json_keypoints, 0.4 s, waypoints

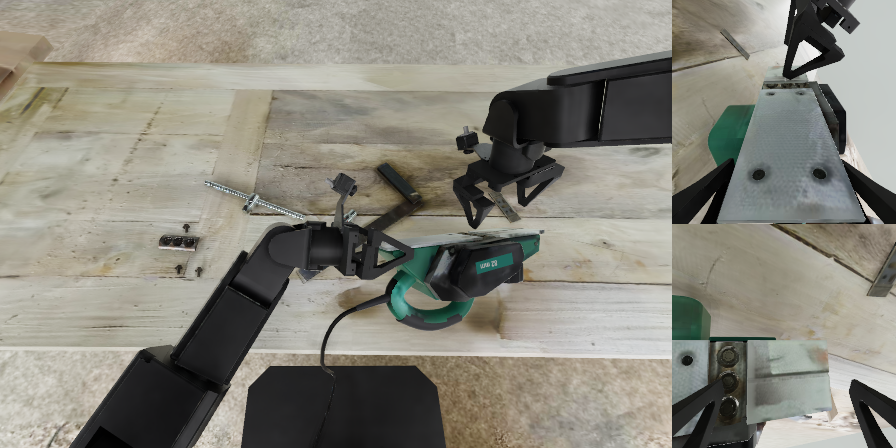R 482 -247 130, -32 -17 -93, 41 -91 2, 99. L 413 -66 128, 7 -97 -25, -56 -25 79, 79. Base. Camera 217 24 547, 50 0 -87, 0 -100 0
{"right": {"points": [520.4, -227.3, 242.2, 457.7, -192.9, 128.9, 506.4, -301.7, 131.7]}, "left": {"points": [404.6, 49.6, 158.5, 385.8, -78.4, 167.6, 440.7, -54.0, 89.2]}, "base": [0.0, 0.0, 0.000]}

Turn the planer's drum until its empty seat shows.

{"right": {"points": [517.3, -223.9, 239.5, 453.2, -190.1, 126.8, 503.2, -298.4, 129.0]}, "left": {"points": [405.4, 45.7, 157.4, 390.0, -80.6, 161.7, 437.2, -59.9, 93.8]}, "base": [-0.3, -0.1, 0.000]}
